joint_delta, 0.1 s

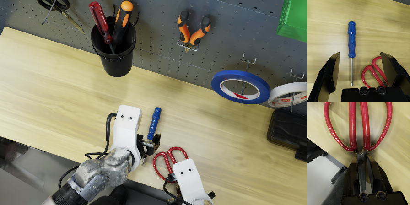R joints -19 -17 25 16 -3 37 21, 206 -80 13, 32 35 -88, 68 -74 -4, 12. L joints -24 6 -17 4 -42 38 32, 295 46 99, 62 -16 -77, 5 -97 24, 61. Camera 159 -20 964, 24 8 -97, 33 -94 0

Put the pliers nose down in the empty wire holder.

R492494497515495470496488 L494513529572459535460500
